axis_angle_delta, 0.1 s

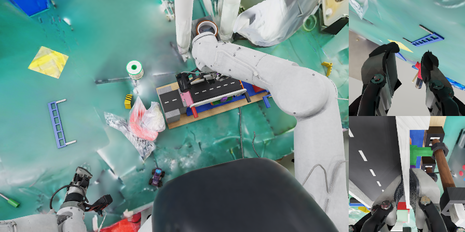R 511 -198 125, 0 -14 -99, 100 7 -1, 7. L 269 363 121, 71 -4 -70, -35 84 -41, 25. Camera 193 25 1044, 21 -5 -98, -25 -97 0

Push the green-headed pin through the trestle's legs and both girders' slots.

right gripper: 0.0
left position: -0.6 3.7 -0.5; rotation: -0.04 0.46 0.89 2.1; gripper: 2.4
